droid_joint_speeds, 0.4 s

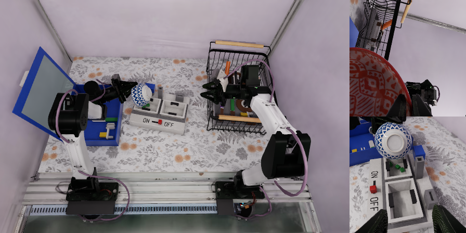R joints 3 84 65 -29 -57 -43, 349 -151 248, 33 85 -42, 93 -37 -1, 37. L joints 0 119 50 77 66 -112, 431 150 180, 41 -91 6, 21 16 96, 6. Camera -165 8 937, 50 -4 -87, -2 -100 4

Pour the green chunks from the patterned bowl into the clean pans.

[0.00, 0.00, 0.00, 0.00, 0.00, 0.00, 0.59, -0.16, -0.55, 0.17, -1.79, -0.20, 1.18, 1.00]
